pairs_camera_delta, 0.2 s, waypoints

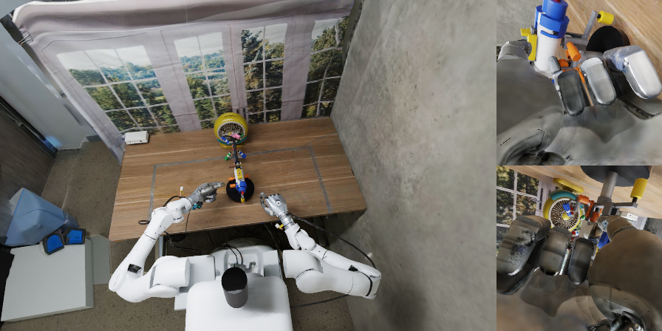R 63 179 1376, -51 -12 85, 1 99 14, 0, tips -28 -163 230, -30 -167 232, -11 -149 138, 8 -150 135, 27 -154 126. L -127 101 1353, 99 -15 8, -7 5 100, 27, tips -53 148 233, -51 184 232, -27 152 133, -6 155 129, 17 164 122. Camera 1406, -1 -55 -84

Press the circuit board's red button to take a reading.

R: position x=-3 y=+4 z=-12 rotation rx=+7.4 ry=+4.1 rz=-2.8 ring ring_x=+0 ring_y=+0 ring_z=+0 | L: position x=+0 y=+0 z=+0 rotation rx=-0.1 ry=+0.0 rz=+0.0 grip=+3 thumb thumb_x=+0 thumb_y=+1 thumb_z=+0 index index_x=+0 index_y=-1 index_z=+0 ring ring_x=+0 ring_y=+0 ring_z=+0
